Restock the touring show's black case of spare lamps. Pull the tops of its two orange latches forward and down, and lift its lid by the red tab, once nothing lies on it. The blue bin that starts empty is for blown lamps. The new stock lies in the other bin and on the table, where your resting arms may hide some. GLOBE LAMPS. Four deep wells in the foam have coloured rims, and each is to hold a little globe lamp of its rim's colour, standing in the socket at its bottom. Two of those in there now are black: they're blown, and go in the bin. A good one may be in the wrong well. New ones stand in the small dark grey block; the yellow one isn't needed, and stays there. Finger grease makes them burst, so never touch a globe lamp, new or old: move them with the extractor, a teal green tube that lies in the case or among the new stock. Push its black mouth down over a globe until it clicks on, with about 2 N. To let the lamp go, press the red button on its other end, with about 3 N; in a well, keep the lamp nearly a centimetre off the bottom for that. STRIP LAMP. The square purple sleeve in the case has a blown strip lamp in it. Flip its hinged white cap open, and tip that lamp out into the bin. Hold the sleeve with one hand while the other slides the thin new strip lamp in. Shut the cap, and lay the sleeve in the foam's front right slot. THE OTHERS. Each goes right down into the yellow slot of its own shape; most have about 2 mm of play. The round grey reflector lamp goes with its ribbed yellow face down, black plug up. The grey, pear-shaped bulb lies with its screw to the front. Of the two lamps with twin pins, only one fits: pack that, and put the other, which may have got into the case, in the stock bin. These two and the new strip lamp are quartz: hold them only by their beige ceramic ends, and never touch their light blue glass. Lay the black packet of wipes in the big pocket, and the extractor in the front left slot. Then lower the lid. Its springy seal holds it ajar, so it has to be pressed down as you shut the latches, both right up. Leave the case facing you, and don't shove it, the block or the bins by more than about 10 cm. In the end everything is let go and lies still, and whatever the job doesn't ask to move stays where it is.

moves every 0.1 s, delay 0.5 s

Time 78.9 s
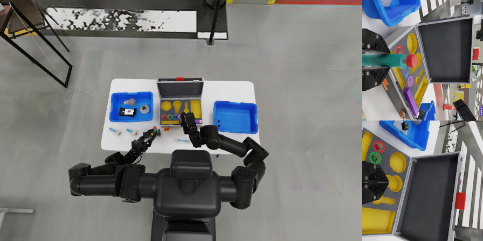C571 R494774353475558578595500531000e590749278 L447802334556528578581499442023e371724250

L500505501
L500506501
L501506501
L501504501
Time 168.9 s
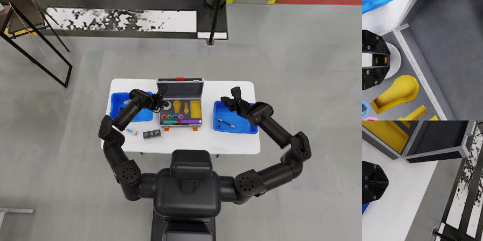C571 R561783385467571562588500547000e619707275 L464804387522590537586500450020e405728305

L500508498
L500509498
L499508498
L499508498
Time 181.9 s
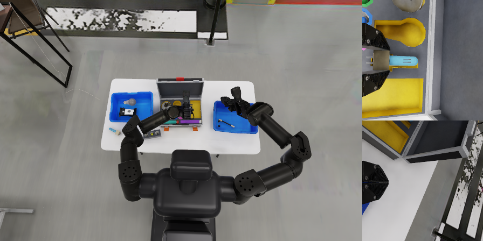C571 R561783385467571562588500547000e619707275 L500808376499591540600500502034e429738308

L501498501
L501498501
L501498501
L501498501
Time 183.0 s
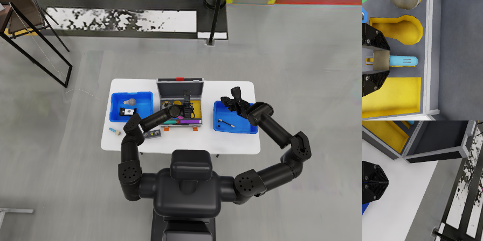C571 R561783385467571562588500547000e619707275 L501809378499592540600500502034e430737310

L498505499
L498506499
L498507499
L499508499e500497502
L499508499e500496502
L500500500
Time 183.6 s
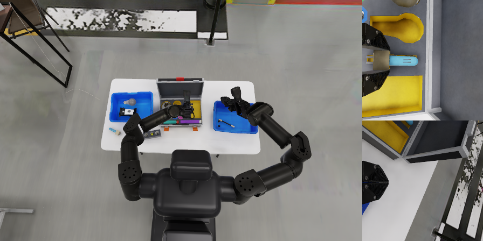C571 R561783385467571562588500547000e619707275 L501810377501592540600499500034e430736310

L500500500
hold
hold
hold
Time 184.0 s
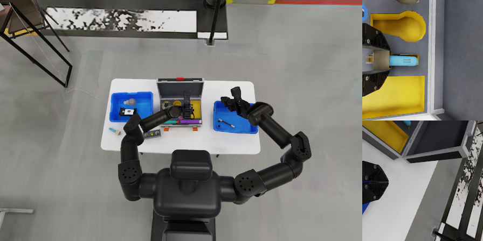C571 R561783385467571562588500547000e619707275 L502812377501592540600499500034e430736310

L498500500
L498499500
L498500500
L498502500
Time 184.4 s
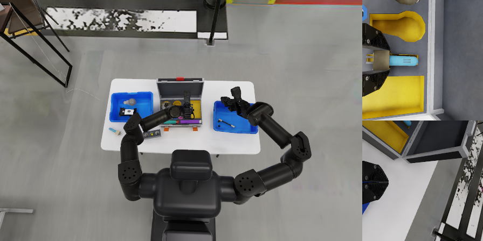C571 R561783385467571562588500547000e619707275 L501812377501592540600499500034e430736310

L498504500
L498505500
L498505500
L499504499
L499502499
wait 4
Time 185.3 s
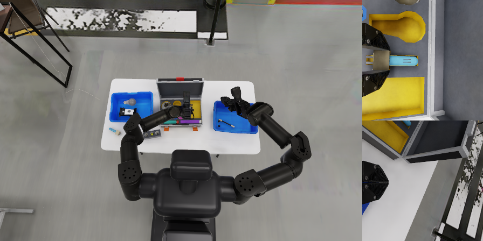C571 R561783385467571562588500547000e619707275 L501813377501592540600499500034e430736310

L500501500500500500514
L500500500500500500514
L500500500500500500512
L500500500500499500505
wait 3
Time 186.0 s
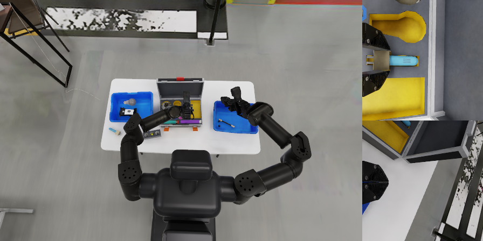C571 R561783385467571562588500547000e619707275 L501813377501592540600499500038e430736310

hold
hold
hold
L497477500
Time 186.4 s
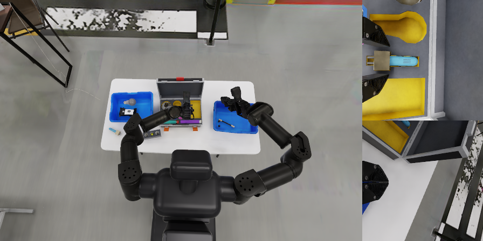C571 R561783385467571562588500547000e619707275 L501813377500592540600499500046e429736310

L494455500500498500500
L481460505502493500500
L470480504502488500500
L466494500501488501500
L468496498501488501505
L465497499501487501505
L466499500501488501500e481495496
L466499500501488501500e481493496
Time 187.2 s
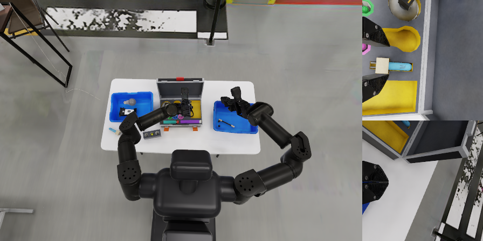C571 R561783385467571562588500547000e619707275 L496801377497591540600500508046e425734311

L465498500501487501500
L467499500501488501500
L467501500501488501500
L464501500501487501500
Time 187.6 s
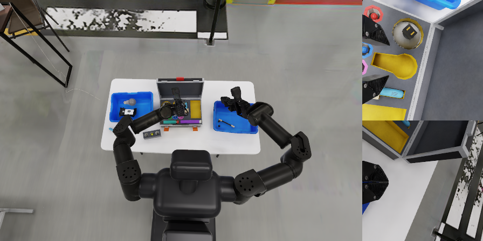C571 R561783385467571562588500547000e619707275 L482799377488591540597501526050e417735307

L466501500501487501500e485491497
L466501500501487501506e486489498
L465500501501488502506
L466501500501488502505
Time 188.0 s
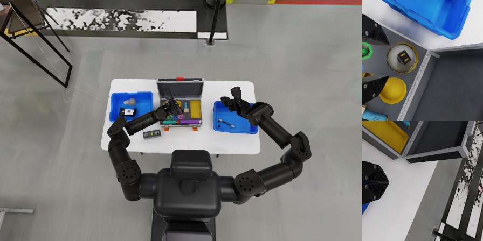C571 R561783385467571562588500547000e619707275 L469798377480590538590502543051e410734305

L466502500501488502500
L464502500501487502500
L465502500501488501500
L465502500501488501500
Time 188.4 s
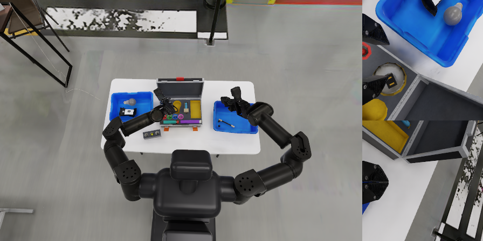C571 R561783385467571562588500547000e619707275 L455799377472590535581502559054e405731303

L463503500501486502500
L465504500501487502500
L465503501501488502507
L462505500501487501507
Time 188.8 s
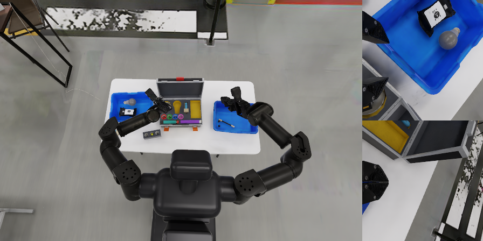C571 R561783385467571562588500547000e619707275 L442800376465589530569502572057e401729302

L464506499501487501505
L465507499501487501500e496494500
L464508500501487501500e497493502
L463506501501488502500
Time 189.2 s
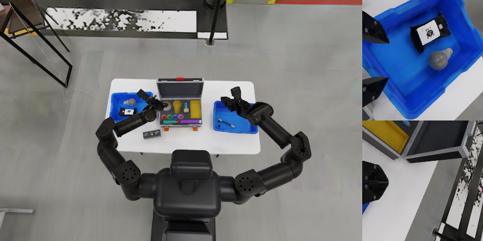C571 R561783385467571562588500547000e619707275 L428801376459588525555502584058e398727301

L464507501501487502500
L465509501501487502500
L468510500501488501500
L480507500501493501500
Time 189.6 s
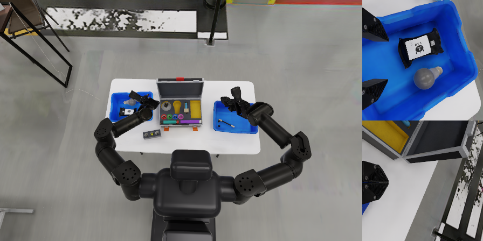C571 R561783385467571562588500547000e619707275 L415804376454587518539502592063e396726300

L484505500501494501506e502493505
L485506501501494501506e503492506
L482503502501494502505
L486503501501495501500
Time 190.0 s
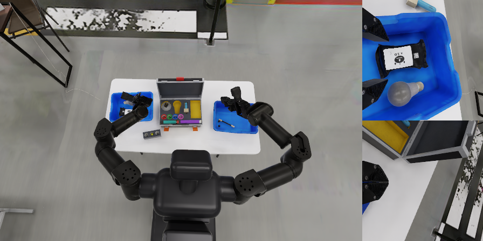C571 R561783385467571562588500547000e619707275 L401807376450586510521501598063e396726300

L489503501500497500500
L491503500500497500500
L491503501
L492503501501497500500e502493505
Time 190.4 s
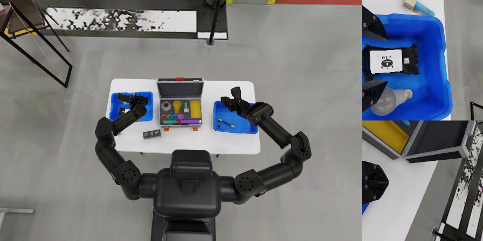C571 R561783385467571562588500547000e619707275 L394809375448585506512501599068e397725301

L492503500501497500500e503492506
L492499502501498502500
L495500502
L498500501
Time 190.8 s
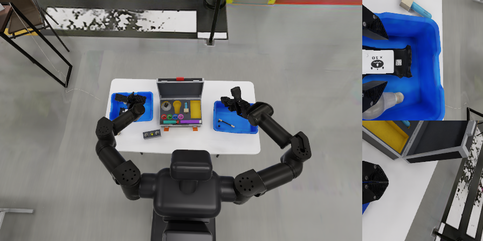C571 R561783385467571562588500547000e619707275 L390810375448585503507500600069e398725302

hold
hold
hold
hold
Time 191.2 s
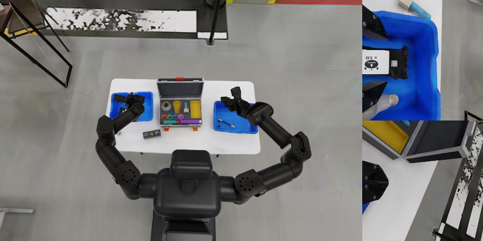C571 R561783385467571562588500547000e619707275 L388811375447585502503500600069e398723303

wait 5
L501512500500498500500
L503526500500496500500
L504531497499497499500
L501526497
L499517498
L501512498
L501506499499500500464
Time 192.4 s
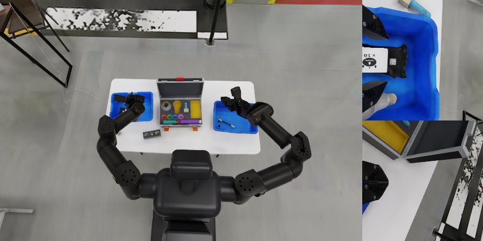C571 R561783385467571562588500547000e619707275 L387814376447585502502499600069e400724303

L501503499499499500465
L502502499500499500472
L502502498500500500485
L502502498499500500485
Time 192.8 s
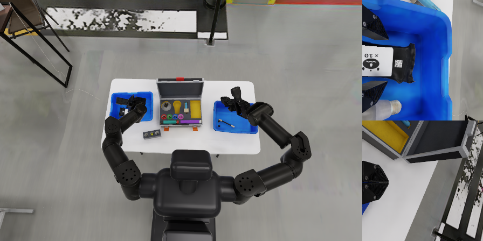C571 R561783385467571562588500547000e619707275 L388823376447585501500499600069e405729305

L501502498499500500485
L500502498
L501501498
L501501499
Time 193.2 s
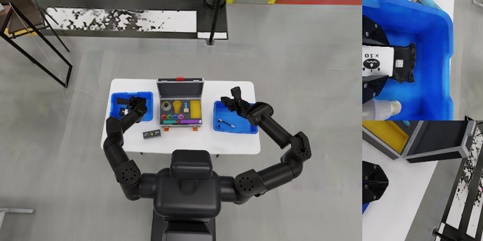C571 R561783385467571562588500547000e619707275 L388823376447585500499499600050e406730305

L500501499
L500478499
L500455499
L511446505504506498490
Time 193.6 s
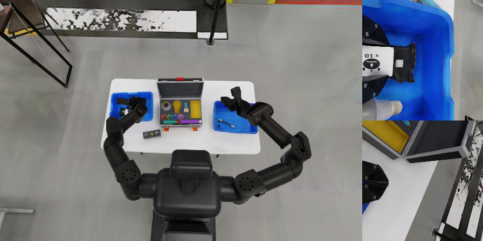C571 R561783385467571562588500547000e619707275 L388823376447585500499499600049e406729305

L524452504505511497490
L533468500505514496490
L534477501506514496490e484480494
L528484500504511497490e489483497
L528483501504512498490
L530483501505513497490
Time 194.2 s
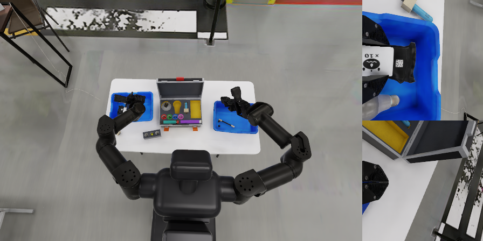C571 R561783385467571562588500547000e619707275 L391809374448585503504499600049e398722303

L529486500504512497490
L530487501504512498490
L533487502505513498490
L532488502504513498490
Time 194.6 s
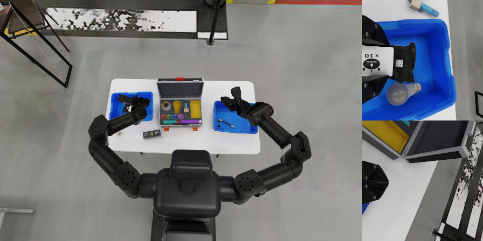C571 R561783385467571562588500547000e619707275 L403801373454587516521493598049e391716300

L532490502504513499490e502491505
L534490503504513500490e505491508
L534490502503513500490
L535491503503513500490
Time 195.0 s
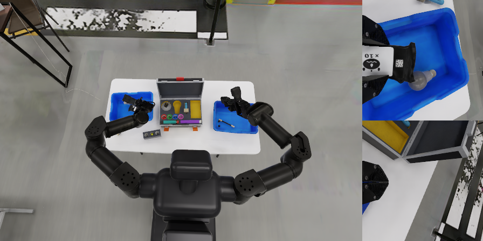C571 R561783385467571562588500547000e619707275 L415797373461588527537488592049e389714299

L536493503503513500490
L538493503503513500490
L537494504503512501490
L539494505503513501490
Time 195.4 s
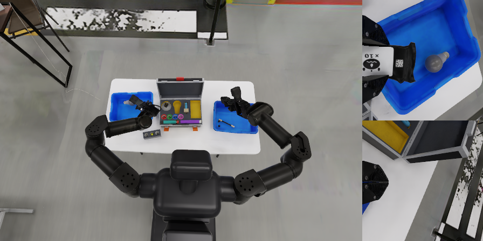C571 R561783385467571562588500547000e619707275 L429794372468587537553484583049e390712300

L539495504502513502490
L523495504502508501490
L523496504502507501490
L530497505502510502490e516494512
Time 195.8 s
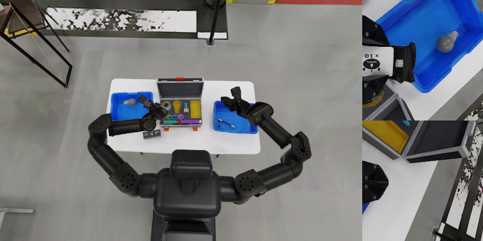C571 R561783385467571562588500547000e619707275 L443792372475586544567483572049e393712303

L539496505502513502490e521493515
L523495505501507501490
L523497505501507502490
L531498507501510502490
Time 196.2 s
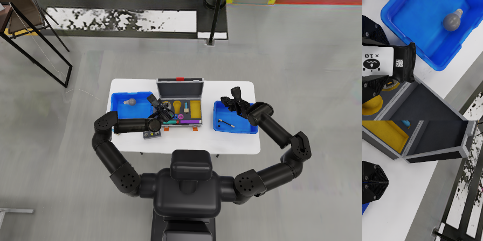C571 R561783385467571562588500547000e619707275 L455792373480585549577483561049e398712307

L539498506502512502490
L523497506502507502490
L524499506501507502490
L530501507501509502490
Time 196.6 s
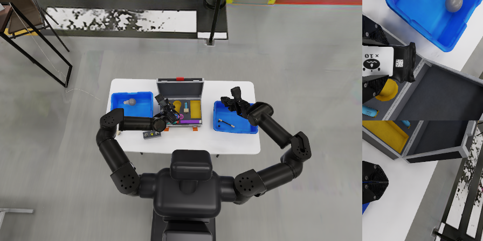C571 R561783385467571562588500547000e619707275 L467792373484584551585485550049e405710311

L538501507501511502490
L523499506501507502490
L523499507501507502490
L530502508500509502490
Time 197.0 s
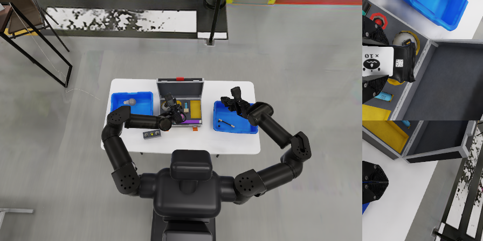C571 R561783385467571562588500547000e619707275 L479793374489584553591488539049e412710315

L538503508500511502490
L523500508501506502490
L523501509501506502490
L528505509500509502490
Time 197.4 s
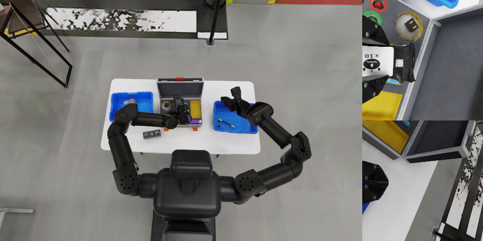C571 R561783385467571562588500547000e619707275 L490795375492584554596491527049e420710318

L532505509500510502490
L522502508500506502490e517508500
L516504507500504501490e512512498
L512509506500503500490
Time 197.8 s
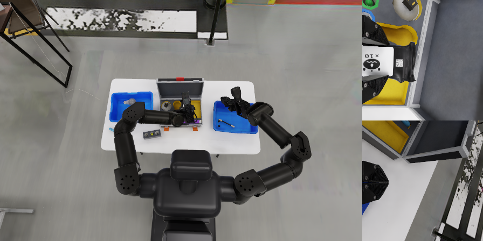C571 R561783385467571562588500547000e619707275 L502797377496584554599495515049e429710320

L512509505500503500490
L509507504
L507506503501502500490
L506505503
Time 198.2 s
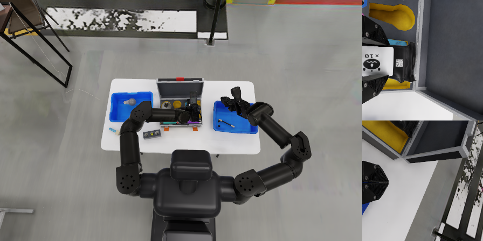C571 R561783385467571562588500547000e619707275 L512800379499585553600498504049e437712321

L505503504501502501490e504510497
L506503504e504511497
L506504503500501500490
L506501503
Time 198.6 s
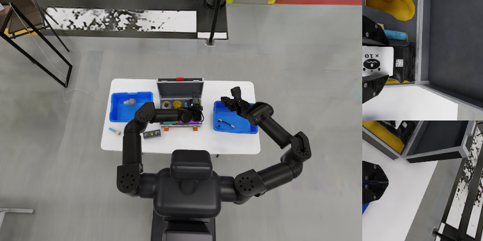C571 R561783385467571562588500547000e619707275 L516804379501585552600499500049e441715320

L504499503
L502498502
L501498502
L501497503
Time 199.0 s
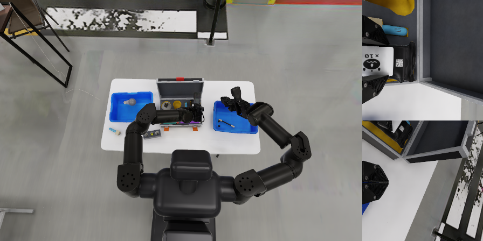C571 R561783385467571562588500547000e619707275 L517807380501585552600500498049e443718319

L501497503
L501497503
L501498502
L500498502
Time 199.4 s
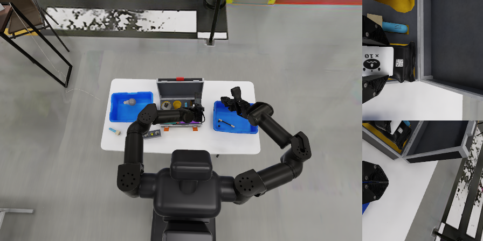C571 R561783385467571562588500547000e619707275 L518808380501585552600500497049e444718319

L500498502
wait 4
L500501500500501500490
L500503501500503500490
L499505501
L498506501
L499507499e499510497
L500508497e499513496
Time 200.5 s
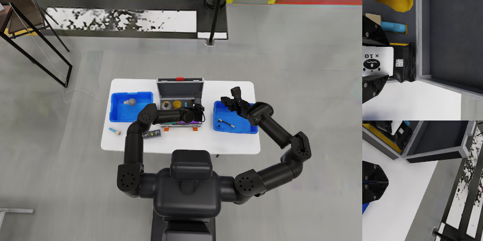C571 R561783385467571562588500547000e619707275 L519807380502585552600500497049e444718319

L500509497
L499509499
L500507499
L502508497
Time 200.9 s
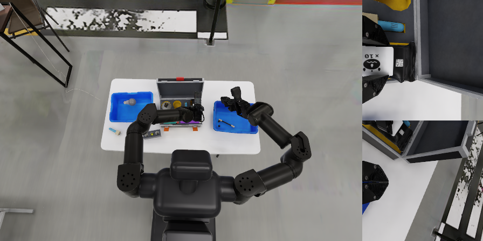C571 R561783385467571562588500547000e619707275 L519808381503585553600500495049e444719319

L501509497
L501508497e501510496
L501504498e500509497
L500502498
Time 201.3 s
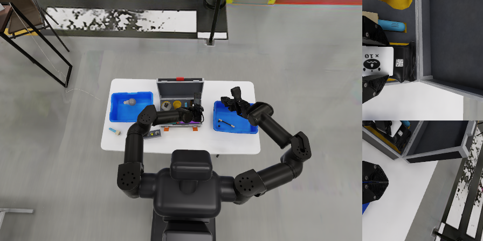C571 R561783385467571562588500547000e619707275 L518811381503585553600500495048e444722318

L499502499
L499502498
L500502498
hold
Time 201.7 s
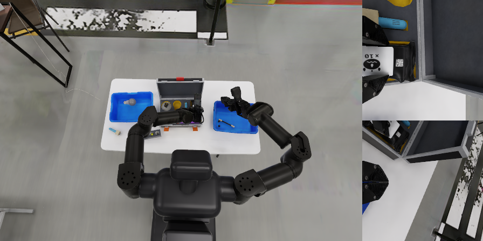C571 R561783385467571562588500547000e619707275 L519813381503585553600500494048e444724317

hold
hold
hold
L500500500500500500514
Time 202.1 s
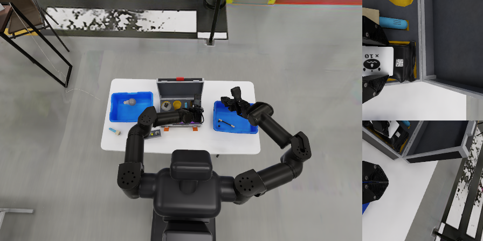C571 R561783385467571562588500547000e619707275 L518813381503585552600500495048e444725317

L500500500500500500514
L500500500500500500511
hold
hold
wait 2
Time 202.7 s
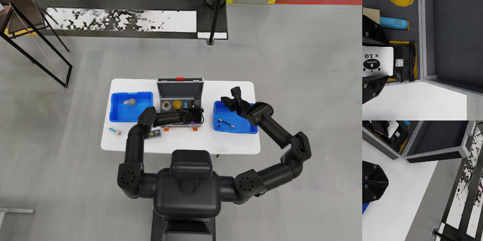C571 R561783385467571562588500547000e619707275 L518813381503585552600500495053e444725317

hold
hold
L497477499500499500500
L493453498
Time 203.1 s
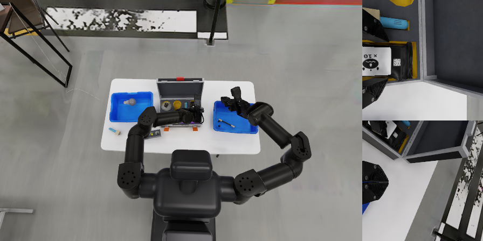C571 R561783385467571562588500547000e619707275 L518813381503585552600500495061e443724317

L483457498501496499500
L472475495501493499500e468500498
L466488489500493500500e467506494
L479492492500496499500
L479494493500496499500
L471494492500493500500
L464493491500492500500
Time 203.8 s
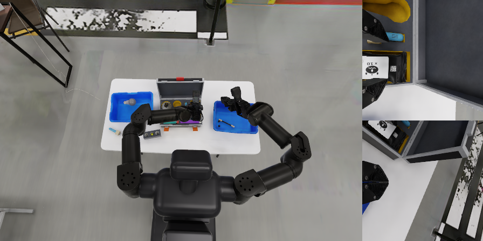C571 R561783385467571562588500547000e619707275 L513800380500585553600500499061e436720318

L478495492499495499500
L476495492499495499500
L470495491500493500500
L463495491500492500500e474492492
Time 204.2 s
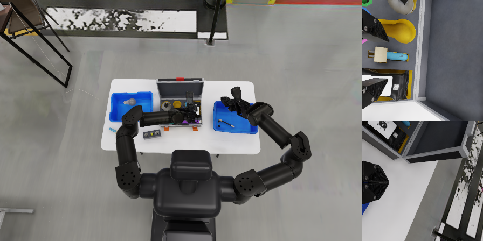C571 R561783385467571562588500547000e619707275 L502797376496585553600500507061e426721317

L477497492500495500500e483490496
L475496493500495500500
L470496491500494500500
L462496491500492500500
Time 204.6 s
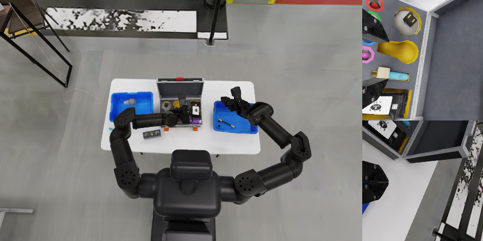C571 R561783385467571562588500547000e619707275 L491795373491585552599500517061e417721314

L476498492500495500500
L476499492500495500500
L470499490500494500500e481490491
L462500489500492500500e478488488
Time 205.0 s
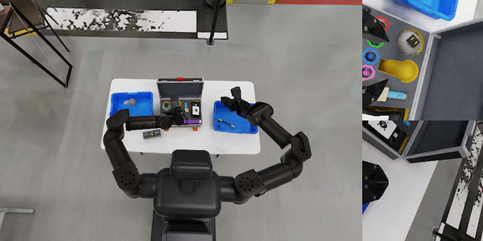C571 R561783385467571562588500547000e619707275 L479793370487585551597500525061e409719311

L475498493500495500500
L475499493500495500500
L470499492500493500500
L462501490500492500500
